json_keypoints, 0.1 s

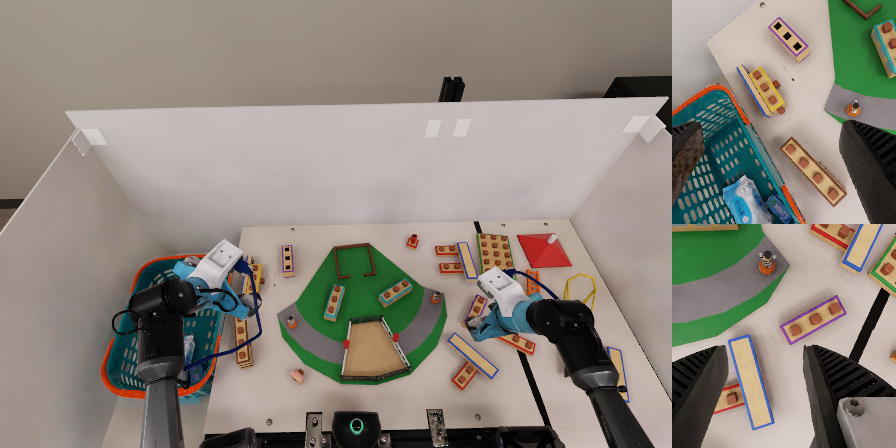R 242 -256 165, 42 11 -90, 45 -89 10, 51. L 289 294 250, 58 -14 -80, -52 -82 -23, 92. Camera -80 70 905, 63 0 -78, -2 -100 -1
{"right": {"points": [191.3, -269.5, 273.4, 225.7, -224.9, 161.7, 257.8, -287.5, 169.0]}, "left": {"points": [219.5, 310.5, 346.4, 259.6, 247.9, 236.7, 318.2, 340.2, 263.1]}}

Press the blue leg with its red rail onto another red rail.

{"right": {"points": [197.2, -266.5, 237.7, 217.0, -221.3, 123.0, 255.3, -279.2, 127.9]}, "left": {"points": [247.5, 310.1, 335.6, 278.6, 252.1, 220.6, 347.7, 334.8, 252.5]}}
